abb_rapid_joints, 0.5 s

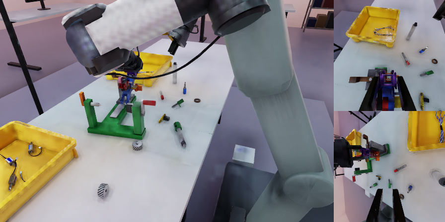R joints -56 -108 75 -119 -144 21 -103, 291 -271 207, 25 56 -79, 0 -82 -58, 17. L joints -79 41 -68 -88 77 38 108, 400 -86 172, 15 -67 -73, -98 -20 -1, 36. Camera -87 676 538, 33 -77 -54, -92 -39 -1
T_ROB_R: MoveAbsJ [-55.8,-107.6,74.7,-119.5,-143.8,21.5,-103.2], vmax, fine, tool0;
T_ROB_R: g_MoveTo 17.0;
T_ROB_L: MoveAbsJ [-78.5,40.5,-68.2,-87.8,77.4,38.0,107.9], vmax, fine, tool0;
T_ROB_L: g_MoveTo 36.1;

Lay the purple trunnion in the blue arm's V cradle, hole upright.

T_ROB_R: g_MoveTo 16.7;
T_ROB_L: MoveAbsJ [-78.2,39.9,-68.4,-86.8,77.5,37.6,108.6], vmax, fine, tool0;
T_ROB_L: g_MoveTo 0.0;
